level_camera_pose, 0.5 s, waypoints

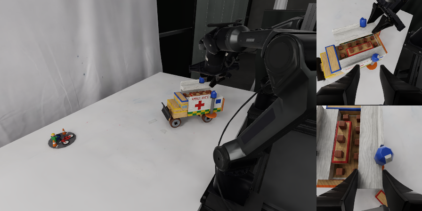R 248 336 867, -57 80 -20, -28 4 96, 38. L 200 245 689, 17 73 66, 98 -10 -14, 35. Camera 497, 0 47 88, 100 0 0
R562584467443580480472504596038 L550561422517573566598490486035

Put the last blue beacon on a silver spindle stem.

R562584464443580482473503596000 L550561422517573566598490486036
